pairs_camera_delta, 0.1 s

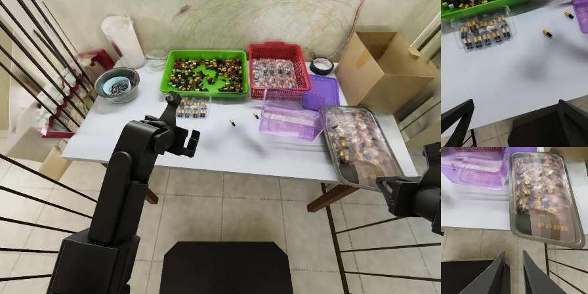R 367 77 435, 3 -20 98, 100 3 -2, 20. L -113 -33 549, 22 -10 97, 93 31 -18, 99. Base. Camera 593, 0 -50 -86

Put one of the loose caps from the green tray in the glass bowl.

R: rotation rx=-0.1 ry=+0.0 rz=+0.1 grip=+1 | L: position x=+0 y=+0 z=+0 | base forward=+10 left=+0 turn_left=+0.0
